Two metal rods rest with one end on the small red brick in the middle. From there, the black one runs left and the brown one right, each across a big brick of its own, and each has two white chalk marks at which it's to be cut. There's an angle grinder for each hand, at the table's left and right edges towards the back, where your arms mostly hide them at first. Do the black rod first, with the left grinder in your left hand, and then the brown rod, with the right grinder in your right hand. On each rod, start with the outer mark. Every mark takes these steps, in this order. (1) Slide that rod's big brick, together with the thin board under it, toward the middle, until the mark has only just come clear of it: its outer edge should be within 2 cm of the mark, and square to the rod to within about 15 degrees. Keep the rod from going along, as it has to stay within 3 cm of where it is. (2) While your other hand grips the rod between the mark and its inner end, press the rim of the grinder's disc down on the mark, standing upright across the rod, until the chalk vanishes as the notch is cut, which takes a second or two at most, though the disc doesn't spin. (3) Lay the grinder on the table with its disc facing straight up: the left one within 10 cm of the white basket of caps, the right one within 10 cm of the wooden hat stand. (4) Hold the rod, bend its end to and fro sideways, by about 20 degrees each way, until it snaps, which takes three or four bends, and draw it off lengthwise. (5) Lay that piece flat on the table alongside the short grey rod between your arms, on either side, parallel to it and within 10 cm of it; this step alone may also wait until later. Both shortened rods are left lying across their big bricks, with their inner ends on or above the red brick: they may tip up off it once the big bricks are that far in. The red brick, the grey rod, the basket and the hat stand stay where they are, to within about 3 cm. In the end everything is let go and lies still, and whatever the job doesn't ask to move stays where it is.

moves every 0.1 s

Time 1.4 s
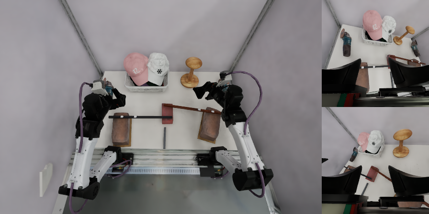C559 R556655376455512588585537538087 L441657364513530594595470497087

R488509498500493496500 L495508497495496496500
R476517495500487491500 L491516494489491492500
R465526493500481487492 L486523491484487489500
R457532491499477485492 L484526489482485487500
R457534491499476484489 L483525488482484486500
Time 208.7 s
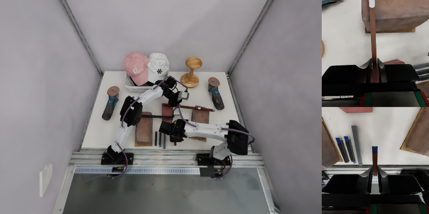C559 R523723324502594533600498499014 L533720384570569484478500403014

R499514510505504501490 L497505499
R500514510505504501490 L497505499
R501514510505504501490 L497505499
R502514509505504501490 L497505499
R502510509504504500490 L497505499
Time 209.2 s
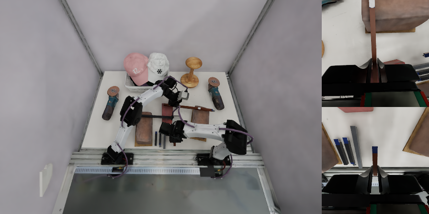C559 R522727324501594534600499498014 L533720384570569484478500403014

R502507509504504500490 L497505499
R502506509504504500490 L497505499
R502504508504503501490 L497505499
R502504508504503501490 L497506499
R502503507504503500490 L497505499
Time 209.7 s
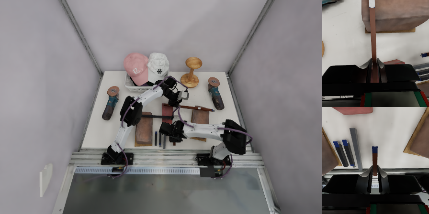C559 R522728326502594535600499496014 L533720384570569484478500403014

R502502505503502500490 L497505499
R500500503 L497506499
L497505499
L497505499
L497506499
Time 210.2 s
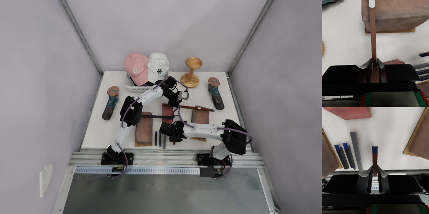C559 R522728327502593537600500494014 L533720384570569484478500403014

L497505499
L497506499
L497505499
L497505499
L497505499
L497506499
L497505499
R499508501 L497505499
R498515502 L497505499
R497519503 L497505499
R497520503 L497505499
R495518503 L497505499
R495516503 L497505499
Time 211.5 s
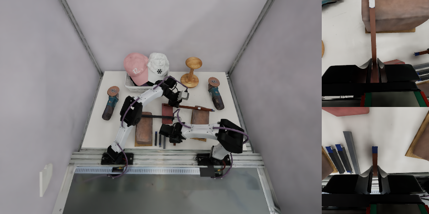C559 R523735327504593537600498494014 L533720384570569484478500403014

R495511503500500502514 L497505499
R495507502500500502510 L497506499
R495503502500500502509 L497505499
R497502501 L497505499
R498502501 L497505499
